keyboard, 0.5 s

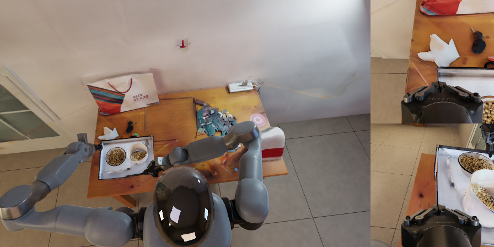R -274 1222 366, -74 66 -6, -17 -10 98, 3. L -547 1222 540, -1 88 48, 99 -6 12, 3. Camera 1303, -2 87 49, 100 3 0

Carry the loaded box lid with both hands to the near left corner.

R> a30 f13 s31 q1 x3 L> a31 f12 s33 q1 x3
